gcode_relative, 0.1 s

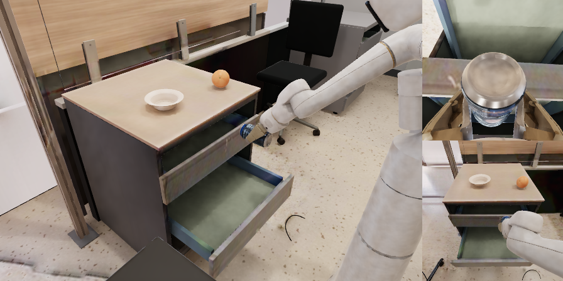R 525 -107 685, 59 2 -81, -3 100 0, 67. Camera 66 770 1313, 51 -66 -56, -79 -61 0

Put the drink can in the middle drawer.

G91 G1 X0.7 Y-0.5 Z-27.4 A0.1 B0.1 C-0.6 S26.0
